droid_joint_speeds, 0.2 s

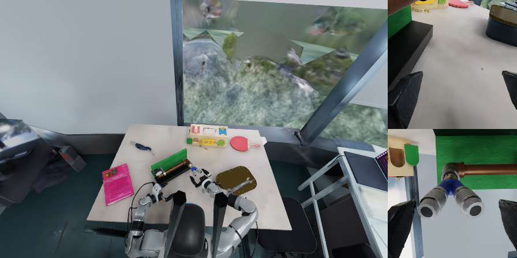R joints -87 -63 96 -14 -86 8 17, 373 -17 161, 73 60 -32, -63 78 3, 82. L joints -3 34 10 -13 -33 27 -45, 293 136 84, 66 -72 -22, -69 -70 19, 83. Camera -89 -6 1034, 69 3 -72, 8 -100 4

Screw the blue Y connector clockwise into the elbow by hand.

[0.00, -0.01, -0.01, 0.00, 0.04, -0.02, -0.03, 0.00, 0.00, 0.00, 0.00, 0.00, 0.00, 0.00, 0.00, 0.00]
